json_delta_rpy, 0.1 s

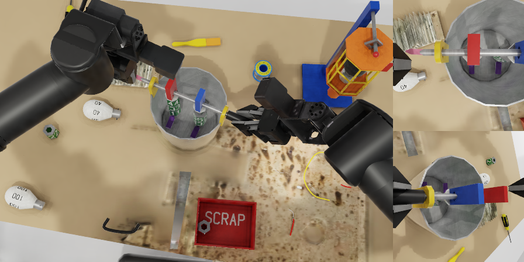R 448 -70 181, 18 69 -70, 95 -30 -6, 20. L 512 186 210, -5 2 -100, -95 30 5, 0. Camera 159 1 1087, 27 3 -96, 10 -99 0

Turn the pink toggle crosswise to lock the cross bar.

{"right": {"grip": 0.00}, "left": {"position": {"x": 2.3, "y": -2.4, "z": -7.6}, "rotation": {"roll": -0.3, "pitch": 0.0, "yaw": 0.0}}}
